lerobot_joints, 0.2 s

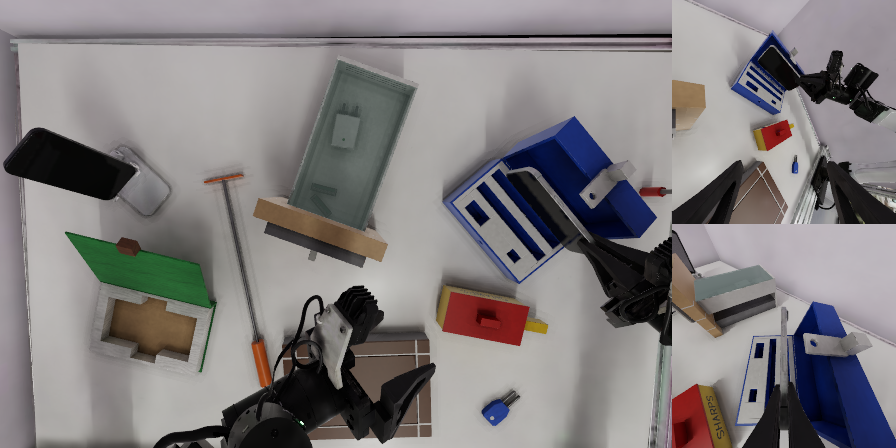R joints -1 104 63 2 -35 -24, 474 -309 144, 64 57 -52, 65 -76 -2, 8. L joints -44 115 91 -5 24 -44, 369 -53 212, 29 -84 -46, -40 -54 74, 84. Camera 537 8 599, -8 2 -100, 0 -100 -2
{"right_j1.pos": -1.1, "right_j2.pos": 103.9, "right_j3.pos": 62.8, "right_j4.pos": 2.1, "right_j5.pos": -34.8, "right_j6.pos": -24.0, "right_grip.pos": 8, "left_j1.pos": -43.8, "left_j2.pos": 115.2, "left_j3.pos": 91.0, "left_j4.pos": -5.5, "left_j5.pos": 23.6, "left_j6.pos": -43.7, "left_grip.pos": 89}

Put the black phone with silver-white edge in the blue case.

{"right_j1.pos": -1.2, "right_j2.pos": 104.9, "right_j3.pos": 60.9, "right_j4.pos": 5.5, "right_j5.pos": -34.9, "right_j6.pos": -24.5, "right_grip.pos": 0, "left_j1.pos": -43.8, "left_j2.pos": 115.2, "left_j3.pos": 91.0, "left_j4.pos": -5.5, "left_j5.pos": 23.6, "left_j6.pos": -43.7, "left_grip.pos": 89}
